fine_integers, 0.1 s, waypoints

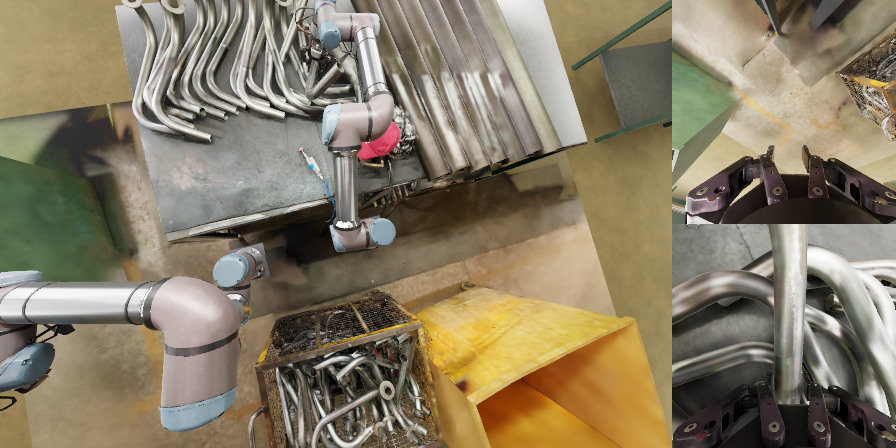R 846 -211 69, -5 17 -98, 42 90 13, 47. L -131 802 330, -34 38 -86, -71 -70 -2, 47. Camera 37 -23 992, 5 -12 -99, -24 -97 11
84601,-21127,6853,-6421,-29773,-2313,4674,-13084,80247,33002,-26136,10883,6974,4736

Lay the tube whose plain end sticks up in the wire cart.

84530,-21039,6187,-6315,-29802,-2408,669,-13028,80268,33043,-26141,10893,6964,4727
